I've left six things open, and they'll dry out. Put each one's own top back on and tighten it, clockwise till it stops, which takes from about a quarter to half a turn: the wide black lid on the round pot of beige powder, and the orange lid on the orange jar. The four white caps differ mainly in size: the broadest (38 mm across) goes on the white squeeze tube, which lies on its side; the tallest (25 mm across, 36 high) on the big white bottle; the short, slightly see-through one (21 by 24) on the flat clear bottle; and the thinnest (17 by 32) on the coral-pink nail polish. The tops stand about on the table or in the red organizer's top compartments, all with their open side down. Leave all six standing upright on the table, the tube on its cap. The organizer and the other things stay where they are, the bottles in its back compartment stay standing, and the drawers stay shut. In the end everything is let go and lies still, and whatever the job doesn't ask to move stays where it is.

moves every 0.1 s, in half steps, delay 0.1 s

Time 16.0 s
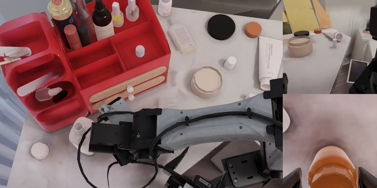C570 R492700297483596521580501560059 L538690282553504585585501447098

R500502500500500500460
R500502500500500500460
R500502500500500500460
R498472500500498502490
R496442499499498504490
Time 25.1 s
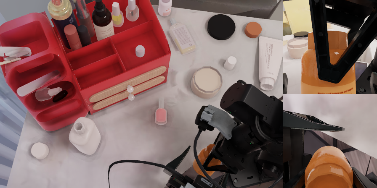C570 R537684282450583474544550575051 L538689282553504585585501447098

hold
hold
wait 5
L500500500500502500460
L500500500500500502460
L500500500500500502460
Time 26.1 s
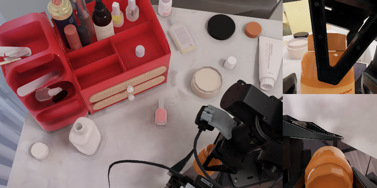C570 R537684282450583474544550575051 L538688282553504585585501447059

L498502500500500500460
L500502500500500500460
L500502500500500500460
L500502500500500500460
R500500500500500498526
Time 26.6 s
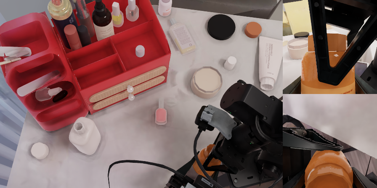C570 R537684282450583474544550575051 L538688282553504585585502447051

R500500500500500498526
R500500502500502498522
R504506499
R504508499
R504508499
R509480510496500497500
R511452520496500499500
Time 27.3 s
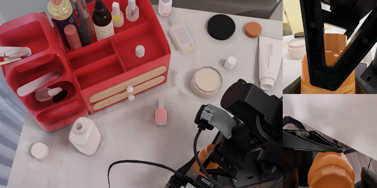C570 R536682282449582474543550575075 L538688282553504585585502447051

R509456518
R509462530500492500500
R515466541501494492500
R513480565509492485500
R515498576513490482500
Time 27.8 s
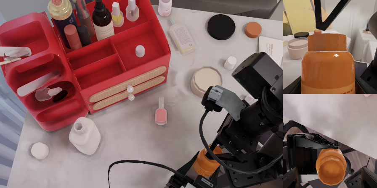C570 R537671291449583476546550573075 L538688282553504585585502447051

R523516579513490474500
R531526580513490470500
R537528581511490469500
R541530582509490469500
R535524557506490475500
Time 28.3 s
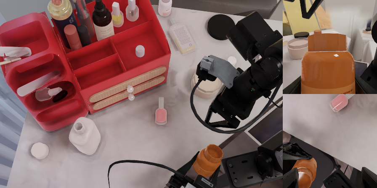C570 R539672309461590480550539577075 L538688282553504585585502447051

R539524555504490476500
R544526562502490476500
R550528574501490472500
R543526548500490478500
R545524546500488478500
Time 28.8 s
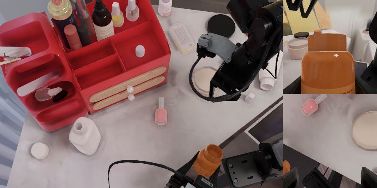C570 R544675323471594482550531581075 L538688282553504585585502447051

R550522553500488478500
R556526566500488476500
R548524541497490479500
R549524543499488480500
R552524552501488480500
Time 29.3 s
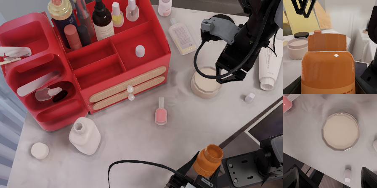C570 R549677335479596484547525584075 L538688282553504585585502447051

R558528567501488480500
R549526543499490482500
R551524547501488482496
R554524554501486482500
R560528567501486482500
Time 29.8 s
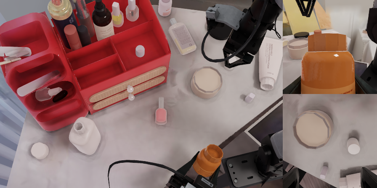C570 R555679346485598486544519588073 L538688282553504585585502447051

R549526543499488484500
R550526541499488484500
R554526550501486484500
R562532563503486484500
R550530539498490486500
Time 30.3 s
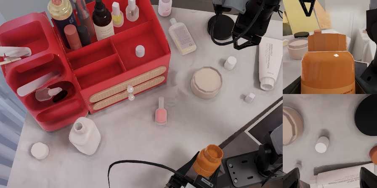C570 R563681361491599492538511592072 L538688282553504585585502447051

R553530535498490486500
R557530544499488484500
R567536556501488484500
R555534534496490485500
R551532525494490485500
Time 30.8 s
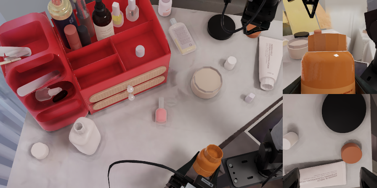C570 R571684372496600497533504594072 L538688282553504585585502447051

R547530524496492485500
R550532527496494487500
R550534519494494487500
R544530514494496489500
R537528508494496489500
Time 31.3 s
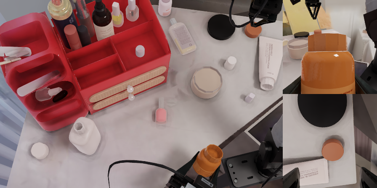C570 R576686379498600500529500596072 L538688282553504585585502447051

R534526506492498488500
R530526501491498490500
R522526492489500492500
R513526484489502496500
R505526481488502498500
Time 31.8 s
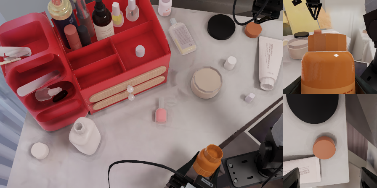C570 R578687381500600501527499596072 L538688282553504585585502447051

R506526479488502498500
R508526479489502496500
R508526479489502496500
R508526479489502496500
R508526479489502496500
R508526479489502496500
R508526479489502496500
R507522483490502496500
R506516489492502497500
R503510492494502499500
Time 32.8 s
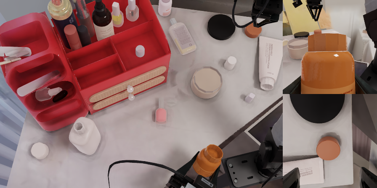C570 R578689380500600498527502596072 L538688282553504585585502447051

R503506494
R503506496
R505506497
R505504497
R505504497
R505504497
R505504497
R505504497
R505504497
R505502497
R502502498
R502502498
R502502498
R502502498
R510522491496502499504
R515544484494502499500
R515562482494502499508
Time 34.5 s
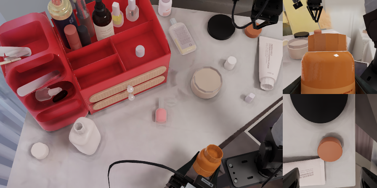C570 R578691379500600496527503596074 L538688282553504585585502447051

R513562486494502499506
R508548489
R505540493
R507532497
R507530497
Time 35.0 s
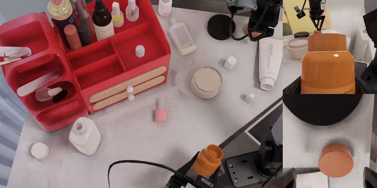C570 R579702377500600494528506596080 L538688282553504585585502447051

R505528497
R505524497
R505522497
R506516503502498500500
R505510509506498499500
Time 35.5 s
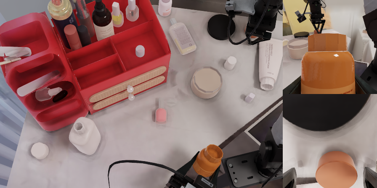C570 R579707377500600494528506596080 L538688282553504585585502447051

R505506509
R504502503
R504502499
R504502499
R504502499
R504500501
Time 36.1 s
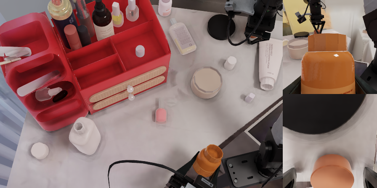C570 R579707378500600496528504596080 L538688282553504585585502447051

R504500501
R504500501
hold
hold
hold
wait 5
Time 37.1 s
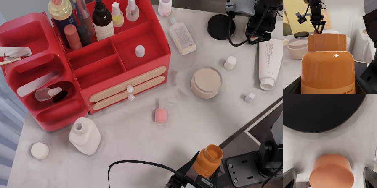C570 R580708378501600496527504596080 L538688282553504585585502447051

R500496500500500500460
R500498500500502500460
R500498500500502500460
R500498500500502500460
R500498500500502500460
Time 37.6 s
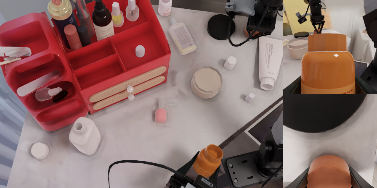C570 R580708378501600496527504596044 L538688282553504585585502447051

R500498500500502500460
R499460506502500500490
R500424510506500501490
R479414505507490505490
R458412499510480510490
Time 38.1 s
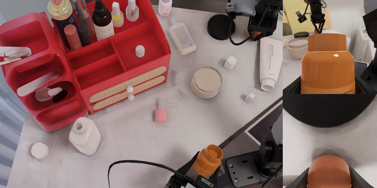C570 R580705376501600492527508596044 L538688282553504585585502447051

R438418483508472512490
R428432469504466515490
R422444456499464516490
R426454445497464518490
R428458435493464517490
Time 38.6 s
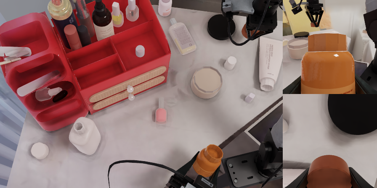C570 R572695369498599489512511599044 L538688282553504585585502447051

R429458431493462519490
R432458438495466517490
R436458434497466520490
R437460428495466519473
R441462427493466519473
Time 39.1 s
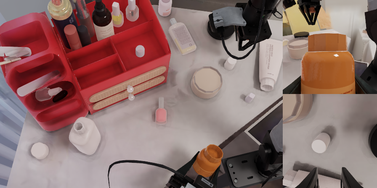C570 R562689355494598481492519598029 L538688282553504585585502447051

R442462425493464519473
R444462423493464519490
R446464424495466519474
R448462422496466522473
R449460418496464522473
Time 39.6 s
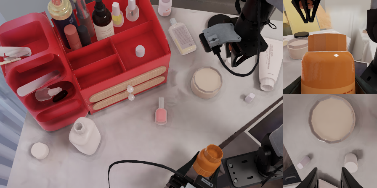C570 R554683340492596473470524592029 L538688282553504585585502447051

R452462425496466522490
R452462425500466524490
R455460421500464526490
R461464430500468524490
R462464428502466525490
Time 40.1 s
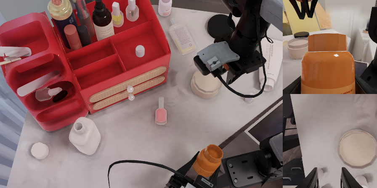C570 R547677326488594469450521584029 L538688282553504585585502447051

R463466421500464526490
R467470429498470524490
R470472426500468526490
R472474416498464526490
R476476425496470522490
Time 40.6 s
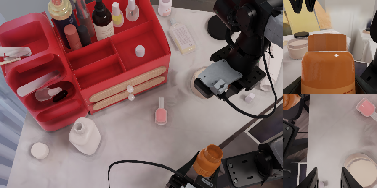C570 R542672312483593467430512570029 L538688282553504585585502447051

R481476424496468524490
R484480416494466525490
R487482425494470523490
R489482423494468525490
R491486421492468523490
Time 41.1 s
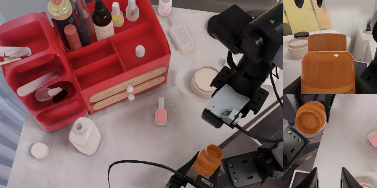C570 R541669300480591464418504558029 L538688282553504585585502447051

R493488424492470521490
R490498437493478517490
R488508449494486513490
R487514457492492511490
R488512465492496509490
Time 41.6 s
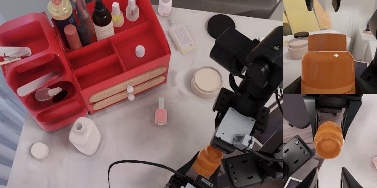C570 R541670289479589460410498544029 L538688282553504585585502447051

R489508470493500507490
R489504472493500505490
R491504472493500505490
R493500485495500503490
R495494495500500502490
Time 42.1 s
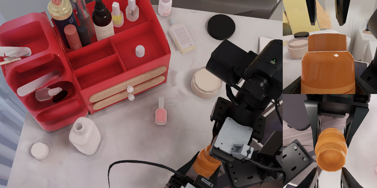C570 R540674285478588459409497542029 L538688282553504585585502447051

R494492497
R492492497
R494492497
R494492497
R492492497
R492492497
R494492497
R494492497
R494492497
R492492497
R492492497
R494492497
R494492499
R494492499
R500464522504504501514
R506438546506506499507
R502442557508514499510
R497464554509516497500
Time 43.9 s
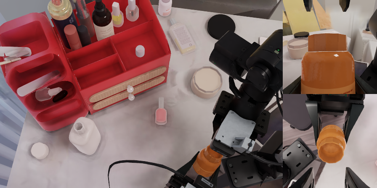C570 R541668291478589461412499548038 L538688282553504585585502447051

R501480543505518493500
R499482540506522491500
R499482553506532489506
R499482565504542487506
R502484573505548485508
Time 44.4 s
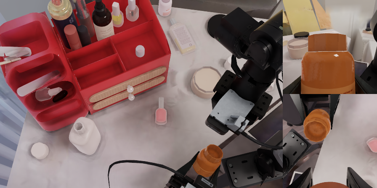C570 R541666300478592466421504561044 L538688282553504585585502447051

R505486578505548483506
R507488578507550483508
R511490579507550483506
R515492580507552483508
R516492582507552483506
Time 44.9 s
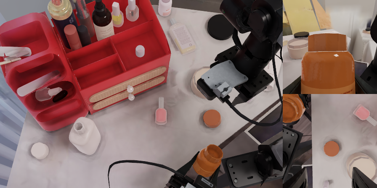C570 R543666313480594473442510581055 L538688282553504585585502447051

R521496581507552483508
R525498581507552483505
R529500578507552483508
R531500578507552483506
R535502577507552483505
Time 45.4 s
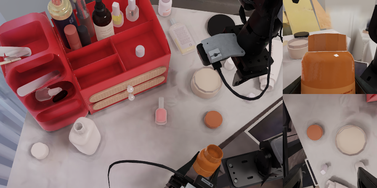C570 R548667328484597481472514595068 L538688282553504585585502447051

R537502577509552485500
R542506576507552485500
R544508575507552485500
R548512573507552485500
R551514572507552485500
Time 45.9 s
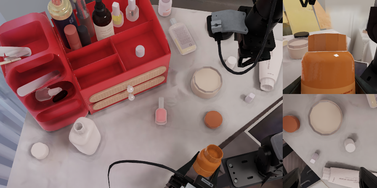C570 R557671344490599488508512599071 L538688282553504585585502447051

R553516568509552485500
R555520568509552485500
R558520563509552485500
R557520558507548485500
R545512546506538489500
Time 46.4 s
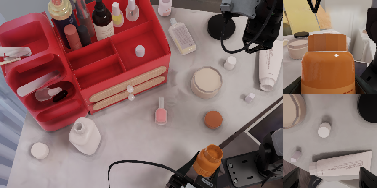C570 R567677354496600493537508592071 L538688282553504585585502447051

R538508539508532491500
R532504536508528491500
R531504534507526493500
R527504531505522493500
R524502528507518495500
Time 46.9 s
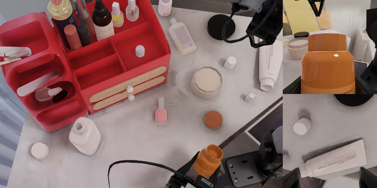C570 R574681359500600495554504584071 L538688282553504585585502447051

R520498526507516495500
R514496523507512497500
R504496515504506499500
R496496510502502502500
R491496505501500504500
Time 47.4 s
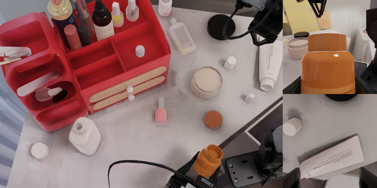C570 R577682361502600496559503581071 L538688282553504585585502447051

R489496504
R491496505
R491496505
R493496505
R491496505
R491496505
R491496505
R491496505
R491496505
R493496505
R495496505
R495496505
R497496506
R497496504
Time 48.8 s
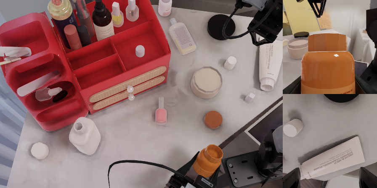C570 R576682361501600496560503580071 L538688282553504585585502447051

R499498504
R499498504
R499498504
R499498504
R499498504
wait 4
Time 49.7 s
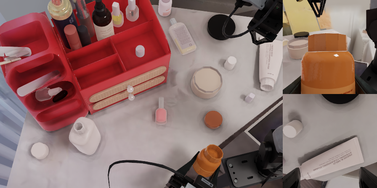C570 R576682362501600496560503580071 L538688282553504585585502447051

R490498490498490500500 L488494486499504504490
R479498480498480500500 L476488474501508508490
R470496473498472498500 L464482461502510511490
R468496462496466497500 L460468459503512509490
R470494452496464497500 L450452461505514509490
R473492447497462495500 L439444465506516513490
R475492447497462495500 L436442469508518514490
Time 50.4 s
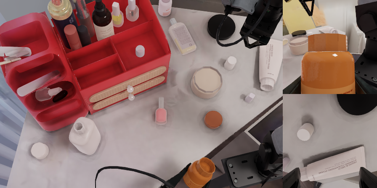C570 R568681358501600495544503590071 L530686273560509579579511439051

R477494447497462495500 L444434494509514508490
R481496448497462493500 L448434518511510508490
R483498446497460493500 L450432534511506508490
R493498458499470494500 L462450530509502506490
R493500456499470494500 L466452535511504504490
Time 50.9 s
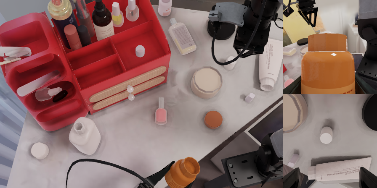C570 R561680351502600495524504597071 L520672275564507576575515435051

R492500452497468493500 L462456542513506508490
R487500445497462493500 L454448553515506509490
R489500443499462494500 L466440559515510505490
R491502444499460494500 L477450563515516505490
R491504444499460494500 L483460564515520509490
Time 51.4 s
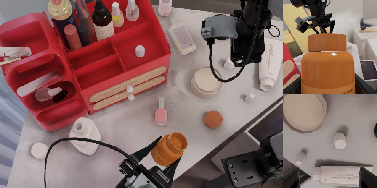C570 R557679345503600496507504600071 L513662286564503576574521436051

R499506457497470493500 L492476535513520508490
R502506456497472493500 L499472532514522502490
R502508454497470493500 L498466544516520501490
R497508445499466494500 L493458564518518499490
R502506456499472496500 L500460547514516498490
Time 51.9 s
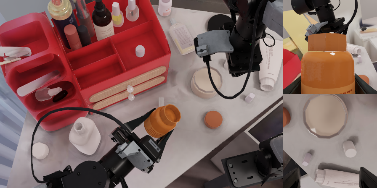C570 R553679338504600496488504599071 L510659299569502572569528433051

R499508449499464496500 L511468518511516496490
R494512438497456495500 L513480498505510497490
R488518429499448496500 L506486499503506496490
R490522429498446498500 L502484502
R491528432498446500500 L502486502
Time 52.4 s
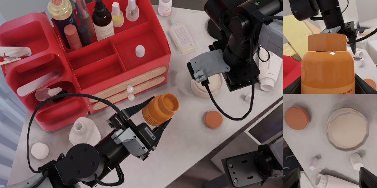C570 R549680328505600497464505593071 L510657302573500568565529430051

R493532436500446500500 L501484504
R492536440500446502500 L501484506
R498534443500450502500 L499484506
R502530454498460500500 L499486506
R503528460498466500500 L499486506
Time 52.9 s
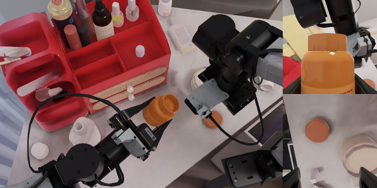C570 R545685317504600499437504577071 L510657302574499568565529430051

R504526464498470500500 L499486506
R508524467498474500500 L499486506
R507522471498476500500 L499486506
R507522473498478500500 L499486506
R509522473498480500500 L501486504
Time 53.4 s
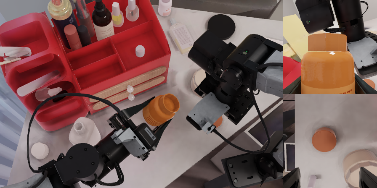C570 R544688312504600499426503567071 L510657302574499568565529430051

R507514483500488500500 L502488502
R508508491500494500500 L502488502
R507508493 L502488502
R507508493 L502488502
R507508493 L502488502
R507508493 L502488502
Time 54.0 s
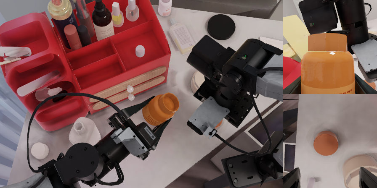C570 R544688311504600499423503564071 L510657303573499568565529430051

R507508493 L500492502
R507508493 L500496502
R507506495
R505504497
R505504497
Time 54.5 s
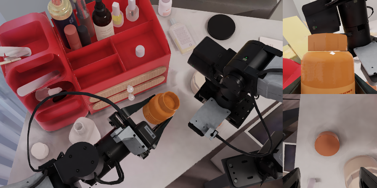C570 R544689311503600499422503563071 L510656303573498568565529430051

R505504497
R505504497
R503504496
R502502498
R502502498
R502502498
R502502498
R502502498
R502502498
R507526493498500498505
R512548490497500495505
R514562488495500495508
R512558492497500495506
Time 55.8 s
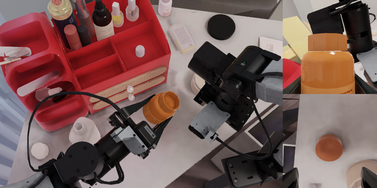C570 R545695310504600499422503563078 L510656303573498568565529430051

R509548493495500495500
R507540495497502495500
R505536497
R507532497
R507526495
